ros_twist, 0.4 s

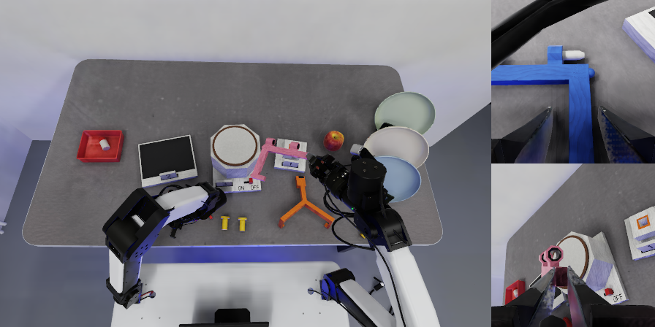R 299 -196 310, 79 37 -48, -14 -66 -74, 10. L 247 216 11, 17 71 -68, 97 -24 -1, 39. Camera -1 -6 942, 41 -4 -91, -2 -100 3

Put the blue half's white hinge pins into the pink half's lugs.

right_twist: {linear: {x: 0.000, y: 0.000, z: 0.000}, angular: {x: 0.00, y: 0.00, z: 0.00}}
right_gripper: {position: 0.000}
left_twist: {linear: {x: 0.000, y: 0.000, z: 0.002}, angular: {x: 0.00, y: 0.00, z: 0.00}}
left_gripper: {position: 0.038}
